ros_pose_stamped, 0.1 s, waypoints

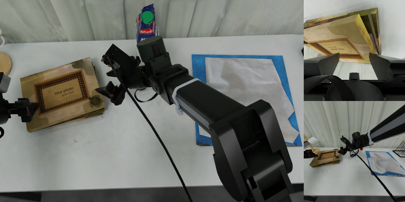R 493 146 117, 13 88 -46, -92 28 27, 67. L 424 358 98, 59 -26 -77, 8 96 -26, 63. Camera 152 -5 702, 44 3 -90, 3 -100 -2
right_pose: {position: {x: 0.4932, y: 0.1456, z: 0.1165}, orientation: {x: -0.449, y: 0.725, z: 0.397, w: 0.338}}
right_gripper: {position: 0.0673}
left_pose: {position: {x: 0.4244, y: 0.3585, z: 0.0983}, orientation: {x: -0.002, y: 0.940, z: -0.138, w: 0.313}}
left_gripper: {position: 0.0626}

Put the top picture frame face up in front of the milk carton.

right_pose: {position: {x: 0.4950, y: 0.1577, z: 0.1030}, orientation: {x: -0.461, y: 0.722, z: 0.411, w: 0.313}}
right_gripper: {position: 0.0659}
left_pose: {position: {x: 0.4222, y: 0.3674, z: 0.1032}, orientation: {x: -0.015, y: 0.938, z: -0.138, w: 0.319}}
left_gripper: {position: 0.0628}
